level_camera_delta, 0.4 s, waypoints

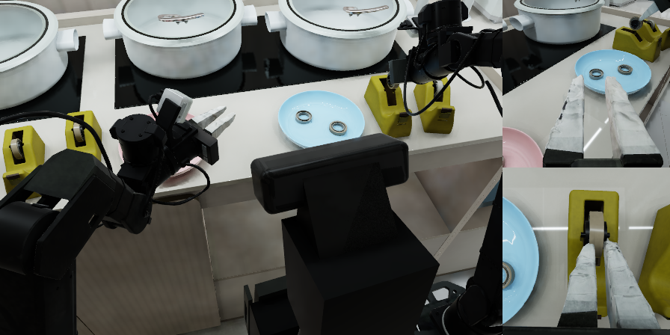R 323 543 711, -11 73 67, 99 0 16, 10. L -46 486 529, 65 1 76, 76 0 -65, 17. Camera 658, 0 77 64, 100 0 0

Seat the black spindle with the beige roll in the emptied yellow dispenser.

R500510500500500500490 L500500500500500500501
